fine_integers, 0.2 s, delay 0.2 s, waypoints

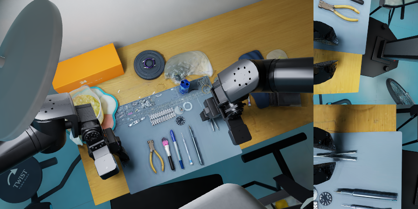R 375 -185 18, 0 0 -100, -17 99 0, 25. L 263 150 58, -43 -12 -89, -26 97 -1, 32. Camera 194 39 960, 26 -5 -96, -19 -98 0
37539,-18509,1767,-2640,31289,77,2470,26253,14980,5774,3464,-26539,923,3159

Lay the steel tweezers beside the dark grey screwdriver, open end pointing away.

37404,-18563,1236,-2578,31322,10,2384,26208,14949,5808,3315,-26619,790,3182
